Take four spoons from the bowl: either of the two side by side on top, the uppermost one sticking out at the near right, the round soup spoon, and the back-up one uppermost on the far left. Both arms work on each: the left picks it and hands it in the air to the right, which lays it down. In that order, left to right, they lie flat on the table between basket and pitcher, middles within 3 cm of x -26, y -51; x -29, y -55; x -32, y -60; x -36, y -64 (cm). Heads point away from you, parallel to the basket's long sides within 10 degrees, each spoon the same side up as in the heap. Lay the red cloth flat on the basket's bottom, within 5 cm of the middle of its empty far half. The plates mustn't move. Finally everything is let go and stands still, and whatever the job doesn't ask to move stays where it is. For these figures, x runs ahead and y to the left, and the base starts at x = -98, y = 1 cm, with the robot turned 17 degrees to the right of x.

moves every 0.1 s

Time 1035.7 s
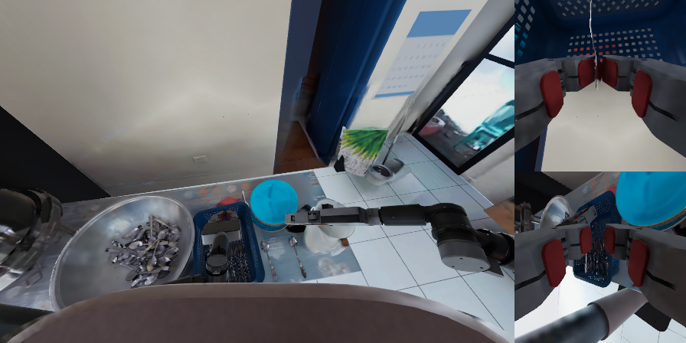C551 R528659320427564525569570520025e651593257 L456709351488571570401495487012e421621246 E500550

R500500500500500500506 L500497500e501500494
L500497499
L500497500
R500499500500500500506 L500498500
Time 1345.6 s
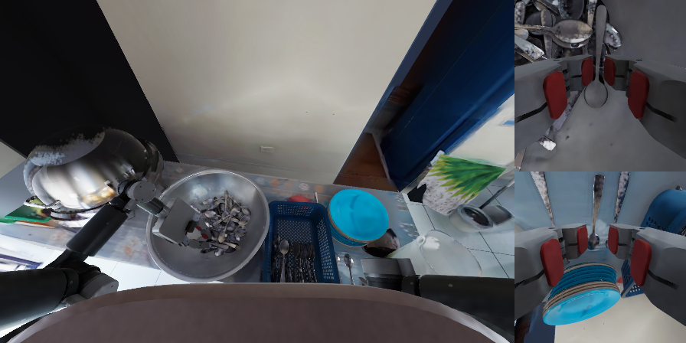C551 R605702272482588544402479503033e566613245 L440712314541591491479500402024e391616264 E500550

hold
hold
hold
hold
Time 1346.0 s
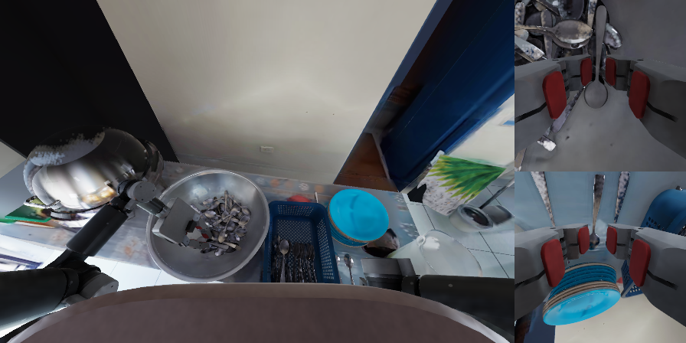C551 R605702272482588544402479503031e566613245 L440712314541591491479500402026e391616264 E500550

hold
R500500500500500500505
hold
hold
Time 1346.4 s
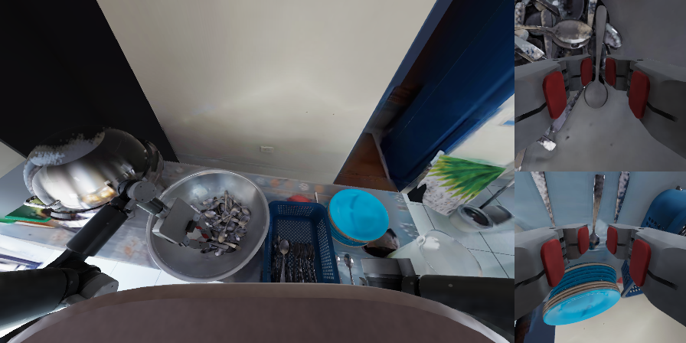C551 R605702272482588544402479503032e566613245 L440712314541591491479500402025e391616264 E500550

R500501500500500500505
hold
L500501500500500499505
R500500500500500500507
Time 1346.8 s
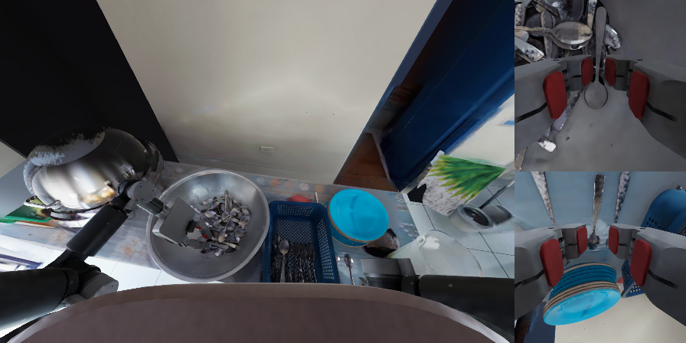C551 R605702272483588544402479503037e566613245 L441712314541591491479500402024e391616264 E500550

hold
L499502500
R500501500500500500506 L499503500
L499503501
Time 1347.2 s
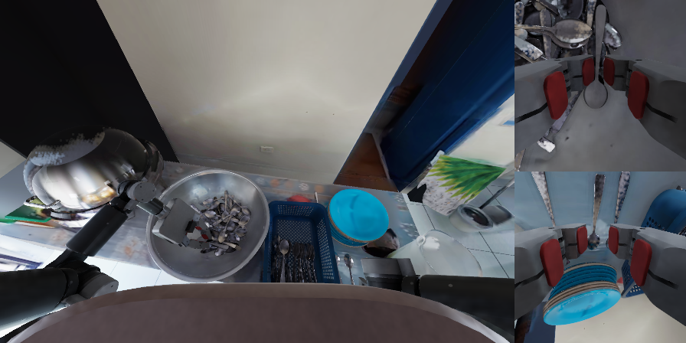C551 R605702272483588544402479503034e566613245 L440713314541591491479500402021e391616264 E500550

L500503501
L500503500
L499503500
L499503500
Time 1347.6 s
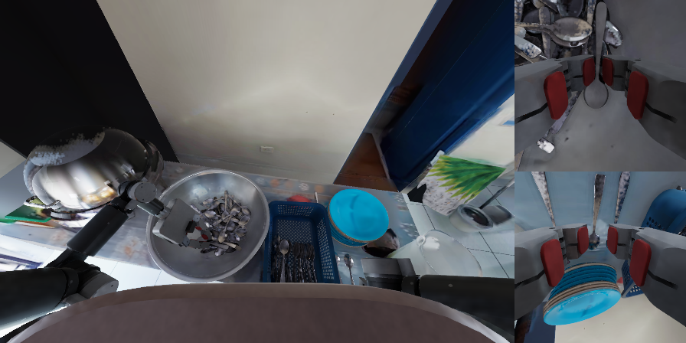C551 R605702272483588544402479503032e566613245 L440713314541591491479500402022e391616264 E500550

L500503501
R500500500500500500506 L500503501
L499503501
L499502500
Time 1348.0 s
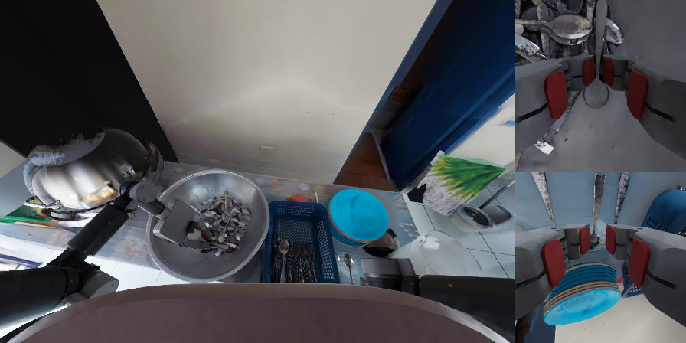C551 R605702272483588544402479503032e566613245 L440715314541591491479500402023e391616264 E500550

R500500500500500500507 L500502500
L500503500
L499503501
R500500500500500500506 L499503501
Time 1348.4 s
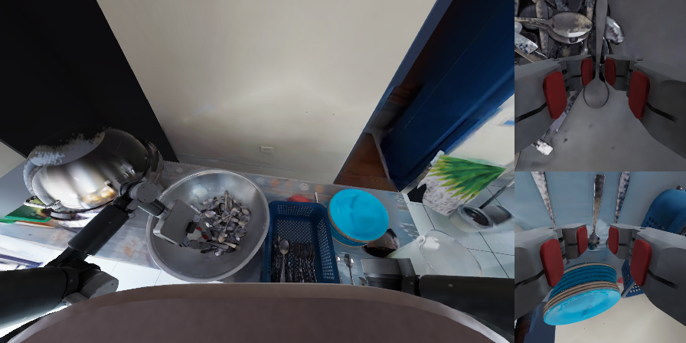C551 R605702272482588544402479503036e566613245 L440715314541591491479500402025e391616264 E500550

L500503501
L500503500
L500502500
L500503500
